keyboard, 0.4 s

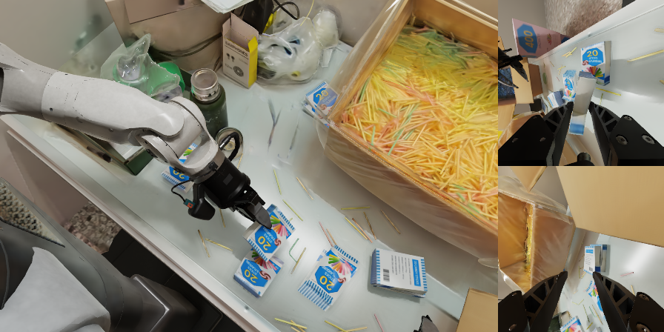R 265 624 -8, 35 52 78, -5 84 -54, 43. L 27 684 182, 60 66 -45, -52 75 41, 25. Camera 776, 0 92 40, 100 0 0

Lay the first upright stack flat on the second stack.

L> a11 f19 s51 k4 e1 l6 x25
